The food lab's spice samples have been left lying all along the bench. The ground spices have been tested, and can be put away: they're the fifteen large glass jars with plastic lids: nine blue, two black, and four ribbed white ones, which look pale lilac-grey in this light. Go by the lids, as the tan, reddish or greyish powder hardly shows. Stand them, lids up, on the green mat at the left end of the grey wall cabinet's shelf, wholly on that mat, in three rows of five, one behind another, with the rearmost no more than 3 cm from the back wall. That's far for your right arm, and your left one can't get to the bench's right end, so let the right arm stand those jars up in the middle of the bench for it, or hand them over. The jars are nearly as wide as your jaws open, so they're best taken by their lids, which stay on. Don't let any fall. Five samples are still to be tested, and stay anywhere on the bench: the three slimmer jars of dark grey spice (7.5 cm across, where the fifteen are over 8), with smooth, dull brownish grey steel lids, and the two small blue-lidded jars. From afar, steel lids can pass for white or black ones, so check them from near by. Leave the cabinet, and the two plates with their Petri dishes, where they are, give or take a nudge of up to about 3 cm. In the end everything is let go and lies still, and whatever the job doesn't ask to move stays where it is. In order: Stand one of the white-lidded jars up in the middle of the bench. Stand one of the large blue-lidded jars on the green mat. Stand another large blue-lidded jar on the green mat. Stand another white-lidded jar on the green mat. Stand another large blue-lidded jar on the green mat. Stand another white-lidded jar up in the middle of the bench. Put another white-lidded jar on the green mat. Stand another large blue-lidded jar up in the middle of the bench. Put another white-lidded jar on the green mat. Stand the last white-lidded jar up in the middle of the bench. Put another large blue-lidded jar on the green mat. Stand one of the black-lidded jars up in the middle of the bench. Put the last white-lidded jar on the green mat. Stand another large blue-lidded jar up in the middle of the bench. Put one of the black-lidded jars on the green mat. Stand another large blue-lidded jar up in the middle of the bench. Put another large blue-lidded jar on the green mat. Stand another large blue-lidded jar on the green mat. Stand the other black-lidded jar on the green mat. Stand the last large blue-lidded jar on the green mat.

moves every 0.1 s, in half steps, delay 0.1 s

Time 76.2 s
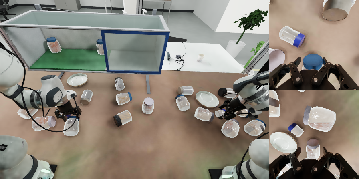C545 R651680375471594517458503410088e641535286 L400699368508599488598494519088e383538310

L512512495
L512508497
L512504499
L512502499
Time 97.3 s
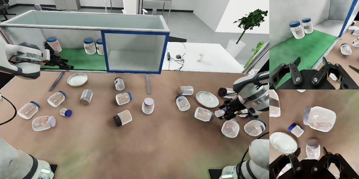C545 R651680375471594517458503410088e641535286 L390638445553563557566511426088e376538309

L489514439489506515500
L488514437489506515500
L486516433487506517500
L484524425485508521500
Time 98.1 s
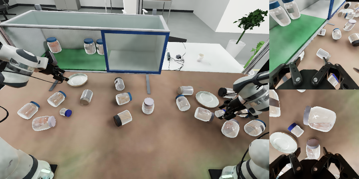C545 R651680375471594517458503410088e641535286 L386649424545580540555511417088e371536298

L479512447491504517500
L479512445491504517500
L477516439489504519500
L474524429487506523500
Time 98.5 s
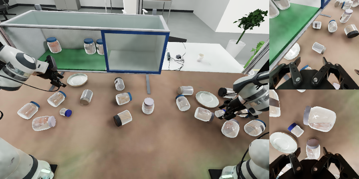C545 R651680375471594517458503410088e641535286 L384654414538587532549510414088e370536293

L477514447491504517500
L477516445491504517500
L475518439489504521500
L472526429485506523500
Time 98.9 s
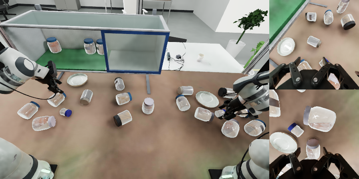C545 R651680375471594517458503410088e641535286 L381660404530592524544509410088e369536289

L477514447489504517500
L477516445489504517500
L475518437485506519500
L472524425483506523500
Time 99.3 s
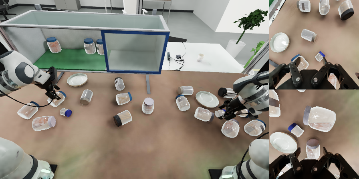C545 R651680375471594517458503410088e641535286 L379666394522596516538507408088e370536286

L470528420481506525500
L469528418481508527500
L470526420481508527500
L470524426483506525500
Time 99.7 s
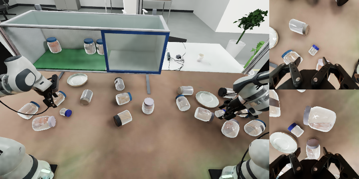C545 R651680375471594517458503410088e641535286 L376673382509599505531502405088e372536284

L470518434485506523500
L471514444489504521500
L474508455491502519500
L476500467495500514500
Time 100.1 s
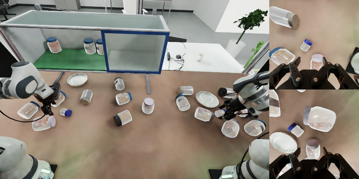C545 R651680375471594517458503410088e641535286 L373678372499600498525498403088e374536282

L479496475495500512500
L479494481497498512500
L479492483497498512500
L481492485497498510500
